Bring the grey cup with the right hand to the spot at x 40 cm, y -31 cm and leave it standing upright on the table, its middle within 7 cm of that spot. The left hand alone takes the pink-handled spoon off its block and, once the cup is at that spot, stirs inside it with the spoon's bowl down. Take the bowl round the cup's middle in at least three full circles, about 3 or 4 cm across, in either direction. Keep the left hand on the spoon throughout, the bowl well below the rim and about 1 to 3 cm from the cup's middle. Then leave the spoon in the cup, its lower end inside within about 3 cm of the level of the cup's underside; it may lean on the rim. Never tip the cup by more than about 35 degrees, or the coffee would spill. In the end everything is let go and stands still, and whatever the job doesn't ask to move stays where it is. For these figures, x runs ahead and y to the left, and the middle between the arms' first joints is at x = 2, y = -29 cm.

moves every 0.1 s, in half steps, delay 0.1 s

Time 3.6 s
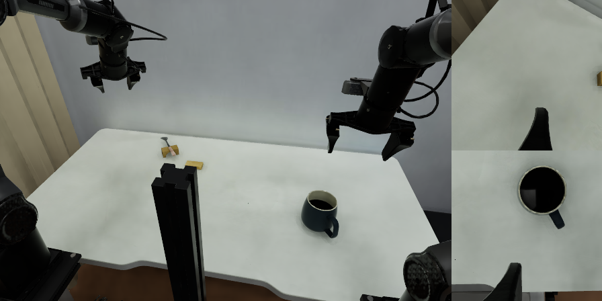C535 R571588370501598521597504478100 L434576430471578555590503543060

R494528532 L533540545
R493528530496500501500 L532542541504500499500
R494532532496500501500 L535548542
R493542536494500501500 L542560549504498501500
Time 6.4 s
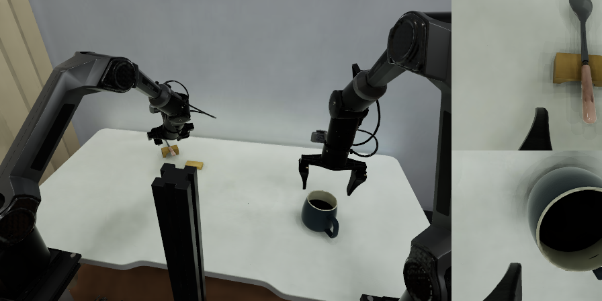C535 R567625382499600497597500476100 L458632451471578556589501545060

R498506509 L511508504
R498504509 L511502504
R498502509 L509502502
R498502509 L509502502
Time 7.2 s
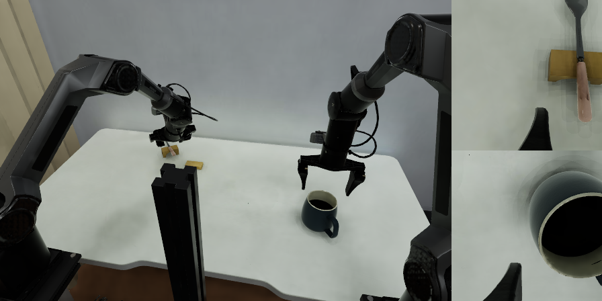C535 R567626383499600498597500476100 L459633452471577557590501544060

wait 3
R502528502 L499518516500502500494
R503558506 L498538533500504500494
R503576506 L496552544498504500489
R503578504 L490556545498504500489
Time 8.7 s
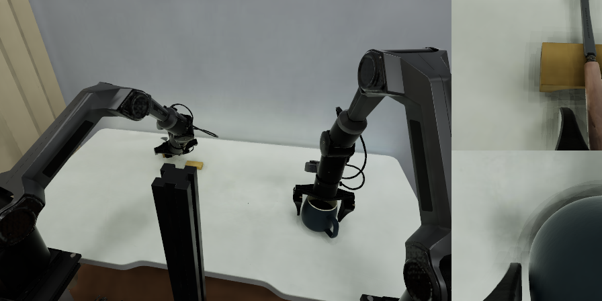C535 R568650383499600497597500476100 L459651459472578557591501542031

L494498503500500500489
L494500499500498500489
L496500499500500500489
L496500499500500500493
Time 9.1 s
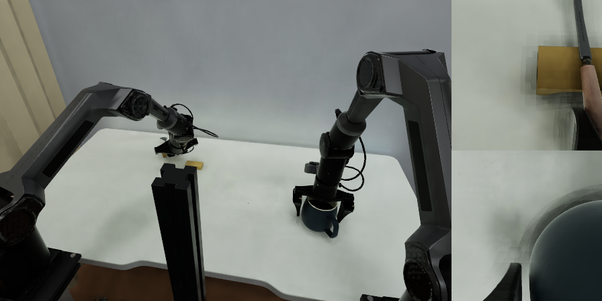C535 R568651384499600498597500476100 L460650459473577557591501542018

hold
hold
hold
hold
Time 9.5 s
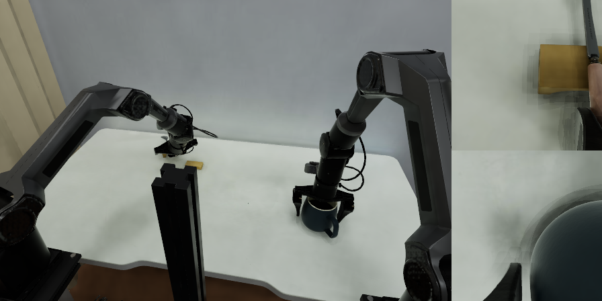C535 R568651384499600498597500475100 L459651459473577557591501542012

R500500500498500500494 L500496500500498500495
R500500500498500500494 L500496502500498500495
R500500498498500500489 L500496502500500500494
R501500496498500500489 L500496502500500500504
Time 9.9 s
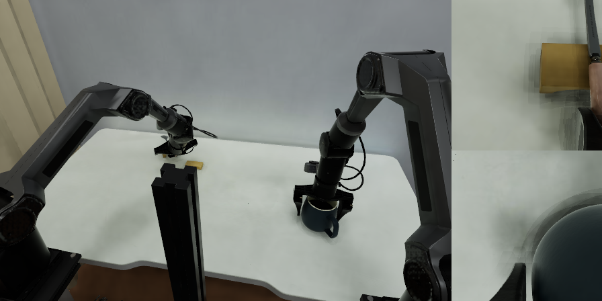C535 R568651384499600498597501476093 L459651459473577557591501542011

R501500496498500500489
R501500496500500500489
R499500496500500500494
R499500496498500500494
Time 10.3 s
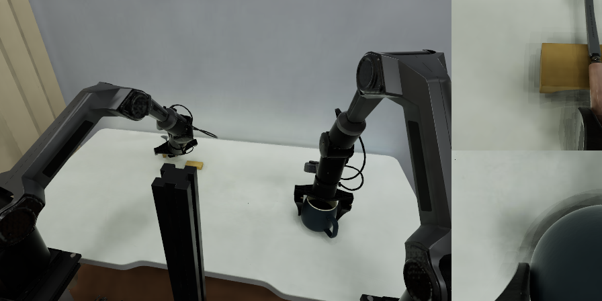C535 R568651385499600498597501476090 L459651459473577557591501542011

R501488494498500500494 L502480498
R501474496498500500504 L505464493
R499456496 L515446471
R500438498 L523438449
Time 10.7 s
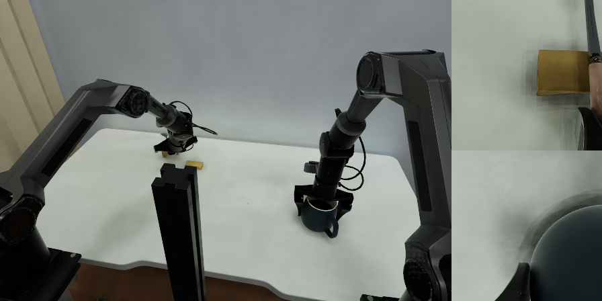C535 R567651384499600497597500476090 L459647459473577557591500542011

R499444506 L522458453
R500458512 L517480470
R500474510 L506498487
R500480508 L497504493
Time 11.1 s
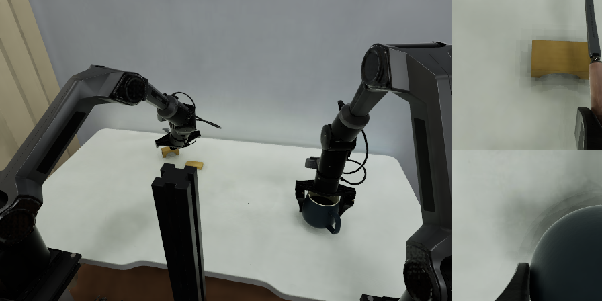C535 R567646383499600496597500476090 L463640454474577558591500542011

R500480510 L497504493
R500480510 L499502494
R500482508
R501488506
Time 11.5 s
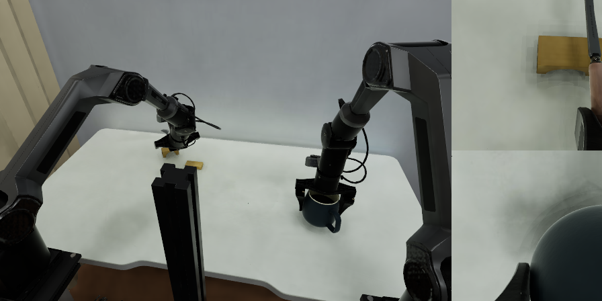C535 R567644383499600496597500476090 L462641453473578557591501543011

R501494504
hold
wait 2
R473496509 L513482483494490491500
R445494519 L524464465488482482500
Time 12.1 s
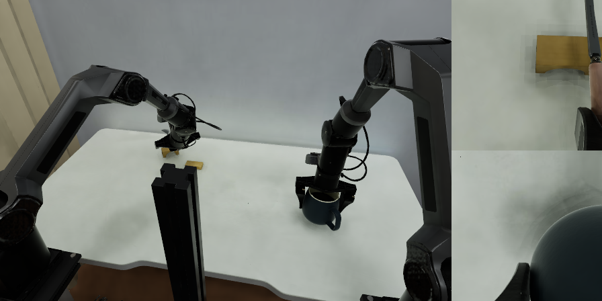C535 R567643384499600497597501476090 L462640453472577557591501542011

R424492529 L530454456485478474500
R413494535 L532458453483480473500
R426498530 L525470461486484478500
R430504526 L521474463484486481500
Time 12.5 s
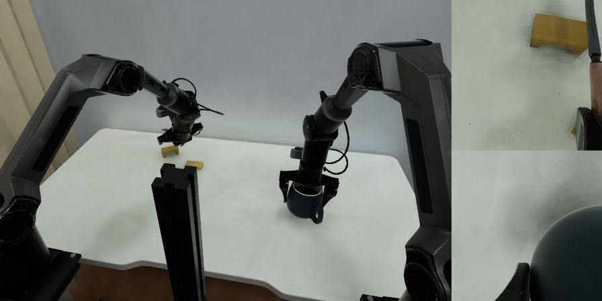C535 R555641388499600498597501476090 L467632447476584549585493553011

R425506525 L521476461484486479500
R428506526 L521476463484486479500
R424506529 L523474463483486477500
R420508530 L525472463483486475500
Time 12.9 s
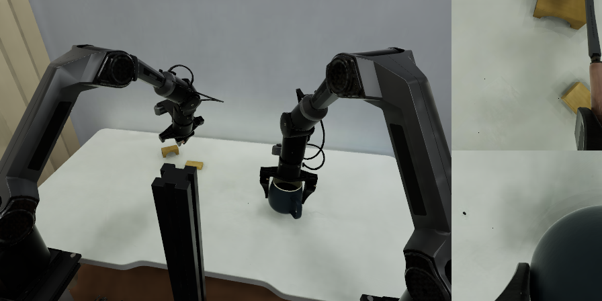C535 R544641392499600497597500476090 L470627442482589541579488560011

R432508525 L522476467486488478500
R432512525 L522474467483486475500
R428514526 L522472465483484473500
R449512522 L515478473486488478500
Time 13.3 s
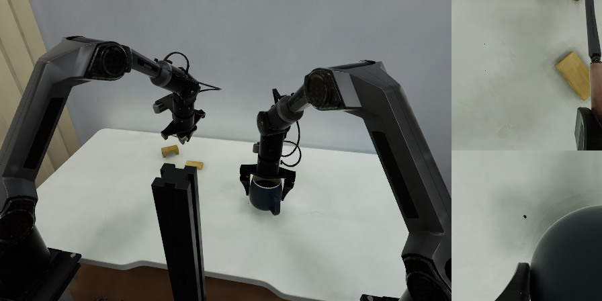C535 R531643396499600497597500476090 L474622436490594533572484567011

R449520520 L515476473483488477500
R445530521 L515474471483488473500
R457542520 L518470464477484468500
R474546513 L521466463477484464500
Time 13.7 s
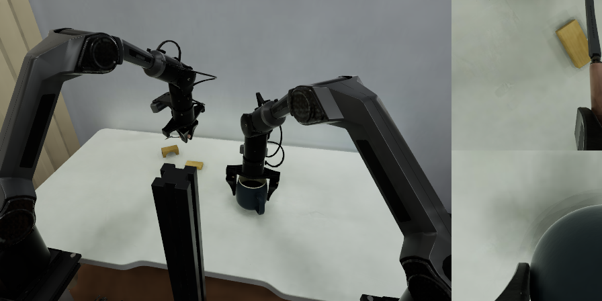C535 R522646399499600497597500476090 L477617431500597524565482574011

R489538506 L521466463477484464500
R499526506 L521468463477484464500
R500512512 L520470466477484464500
R500510512 L520470468477484464500
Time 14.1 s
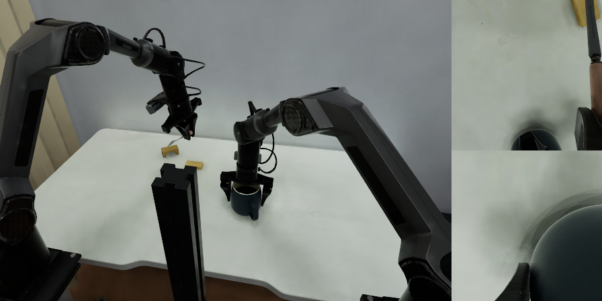C535 R519651399500600495597499476090 L480612426514598514555480581011

R502512510504500499514 L518470468479484463500
R502512510504500499510 L518470468479484463500
R503512507504500499507 L519472470479486463500
R505512503 L517472472477486464500
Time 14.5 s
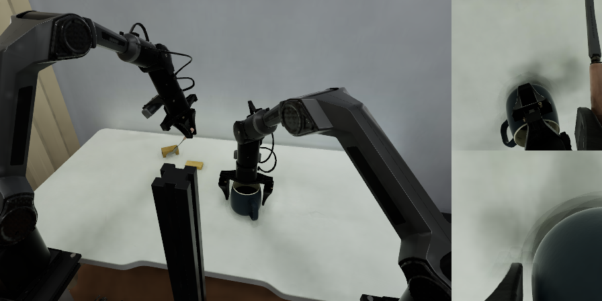C535 R519651400500600497597500476099 L482606419533594503543482589011

R504494499 L517474472477484464500
R504476497 L517474474477482464500
R503450495 L515476475477482464500
R503426495 L516476477479482463500
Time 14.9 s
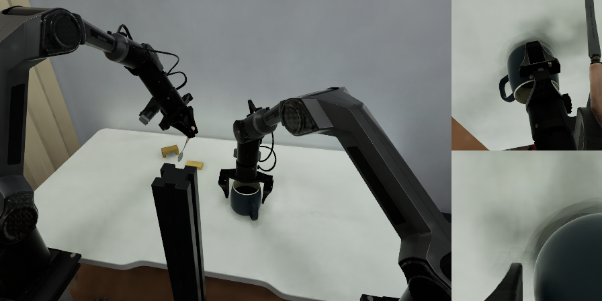C535 R519650401500600498597500476099 L484603415548588495533487593011

R507414493 L514478479479482465500
R506418491 L513480483482484469500
R508430488493500497500 L512482488485486474500
R510456488493500497500 L507488497493490483500
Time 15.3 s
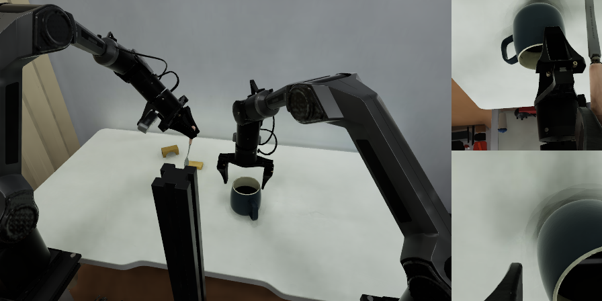C535 R518637402499600500597501476099 L486600410562578490523494597011

R512462488 L506490499493492485500
R516464487 L504490499493492487500
R518464486 L504492499493492487500
R517470484 L504492499493492487500
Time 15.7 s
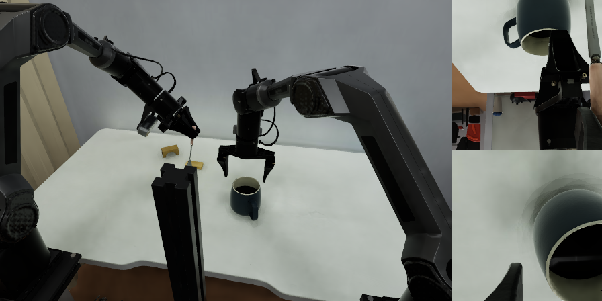C535 R518630401499600499597500476099 L487599408568572489519498598011

R517478484 L504492501496492489500
R517482482 L504492501496492491500
R517484482 L503492504496494491500
R515484485 L503494504496494491500
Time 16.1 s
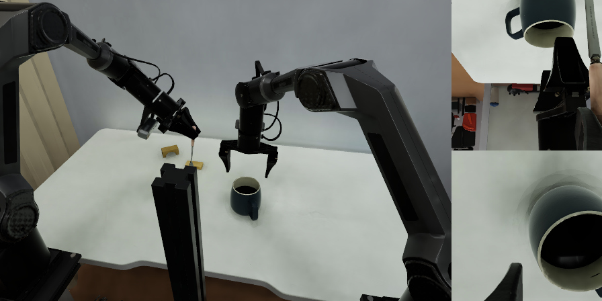C535 R520626401499600499597501476099 L487598407571569488516501599011

R515484485 L503494504496494491500
R513488485 L503496504497494493500
R512494488 L501496506499496494500
R510498488 L501496506501496494500
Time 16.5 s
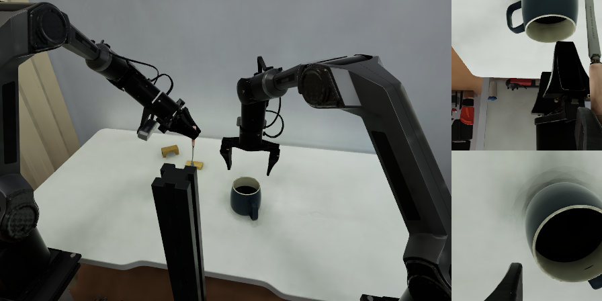C535 R520623400499600499597501475099 L488598406573567488514502599011

R510500488 L501496506501496496500
R510500490 L500496508
R510500490 L500496508
R508500490 L499498506
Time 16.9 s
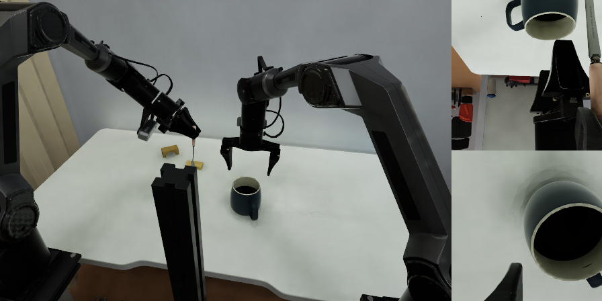C535 R521623400499600498597500476099 L488598406574566488513502599011

R505498495 L501498504
hold
hold
hold
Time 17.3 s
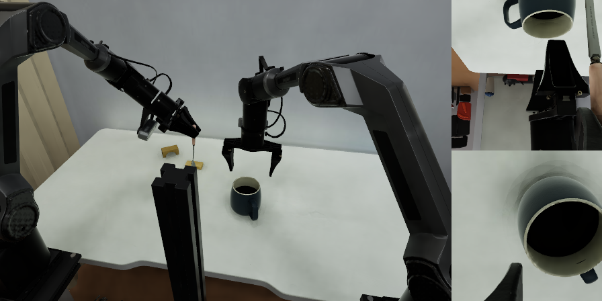C535 R522623399500600497597499476099 L488597407575566489513502599011

hold
R529498492 L526498497
R558496485 L553496492500502498500
R578494483 L573494488
R554496496 L557494491
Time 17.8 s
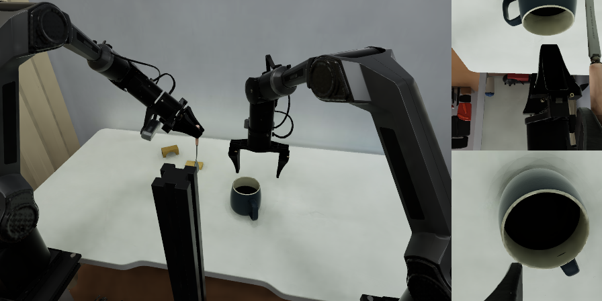C535 R528622396501600495597498476099 L492597406575565489514501599011

R552496496 L559498491
R559496491 L566502491498500498500
R571496486 L575500490
R577496487 L581504486496502499500
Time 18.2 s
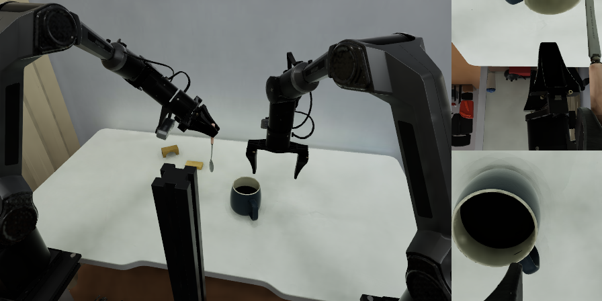C535 R539621393500600495597498476099 L502595404576564489515500599011

R579496489 L581506486496502499500
R571496490 L575508490498502498500
R571496488 L568526491497504496500
R575496488 L562542492497506494500
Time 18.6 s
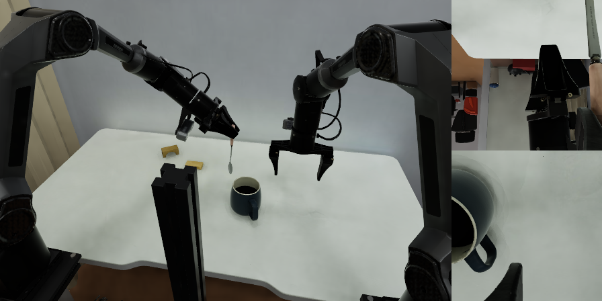C535 R552620390500600495597499475099 L514594402576563486517501599011

R563496490 L548546493497506494500
R563496490 L532560496499506494500
R561496490 L518568499499504496500
R546498495 L511556502
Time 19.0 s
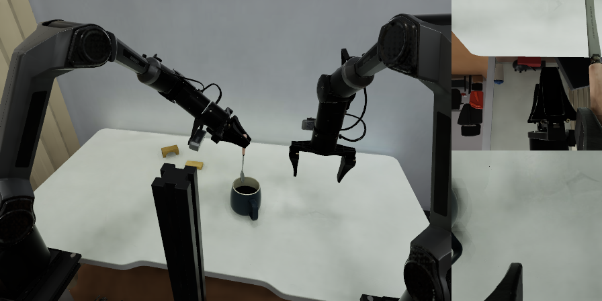C535 R562618387499600495597500476099 L520600400578561483520502598011

R525500501 L506556501
R505502505 L504554499
R499502506 L504554499
R497502507 L502546498
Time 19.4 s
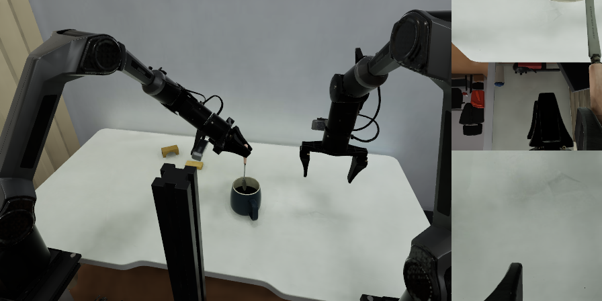C535 R568618386499600495597500476099 L521609401579559483521501598011

R497502507 L501540496
R497502507 L501538496
R497502505 L499536496
L499536494
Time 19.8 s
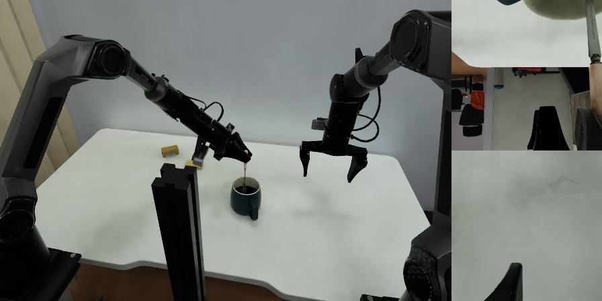C535 R568618386499600496597500476099 L521613401579559483521501598011

L499534494
L499534494
L499536496
L499530496
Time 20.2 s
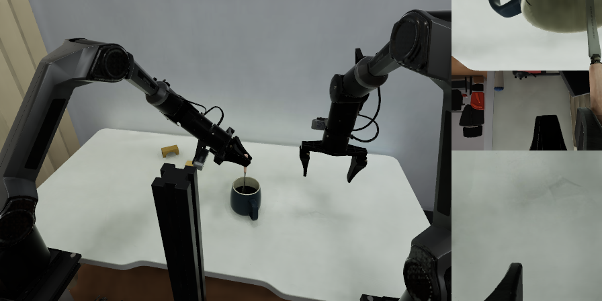C535 R568618387499600497597500476099 L521616401579559483521501598011

L499524496
L499516496
L499514496
L499512496
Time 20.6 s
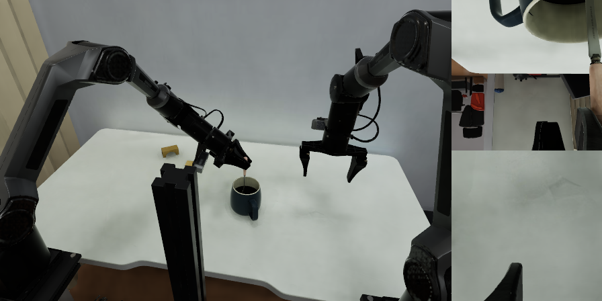C535 R568618387499600497597500476099 L521618400578560483521501598011

L500508498
L500504498
hold
hold
